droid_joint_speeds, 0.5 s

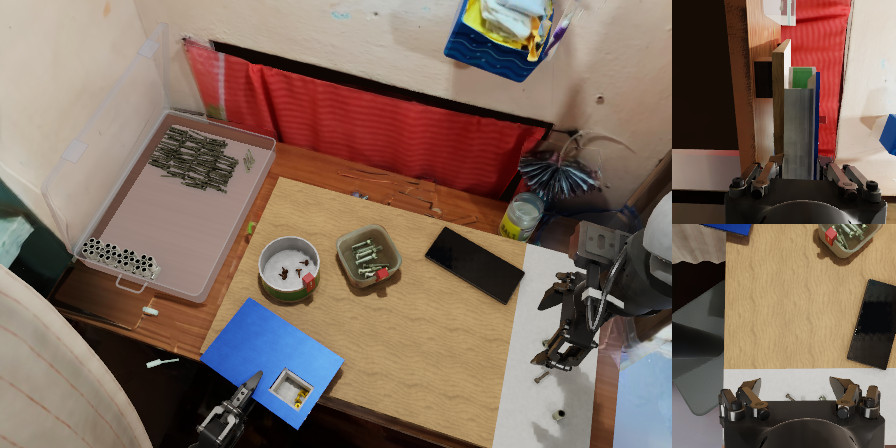R joints -60 -78 6 129 96 -9 -45, 288 -301 183, 9 15 -99, 84 -54 -1, 79. L joints 89 -49 -20 -112 -109 26 19, 367 80 49, 65 -76 0, 0 0 100, 34. Camera 123 27 896, 49 -14 -86, -27 -96 0

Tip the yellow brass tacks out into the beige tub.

[0.00, 0.00, 0.00, 0.00, 0.00, 0.00, 0.00, 0.10, 0.09, 0.16, -0.15, -0.32, -0.28, -0.08, -0.25, 1.00]
